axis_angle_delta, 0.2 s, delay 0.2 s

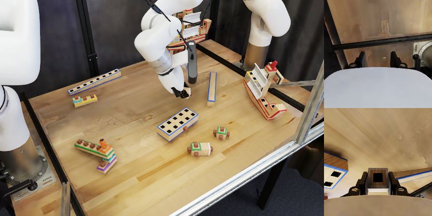R -44 -60 86, -9 -52 -85, 77 -58 27, 31. L 225 431 199, 1 0 -100, -99 13 -1, 49. Camera -679 499 700, 63 -45 -64, -58 -82 0

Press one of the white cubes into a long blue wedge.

right position: 11.6 4.8 2.4; rotation: 0.40 -0.85 -0.36 26.9; gripper: 0.0
left position: 0.0 0.0 0.0; rotation: -0.05 -0.60 0.80 0.2; gripper: 5.0
